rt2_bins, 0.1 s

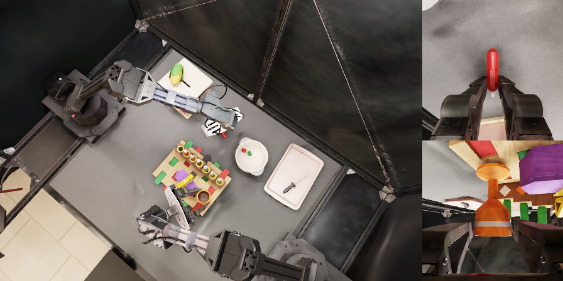R 1 -81 92, 79 -36 -50, 40 91 -2, 44. L 249 38 29, 11 22 -97, -92 38 -1, 13. Camera -63 -174 1107, 22 18 -96, 61 -79 -1

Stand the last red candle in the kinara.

0 128 128 127 128 128 128 255 128 128 127 128 128 128 255
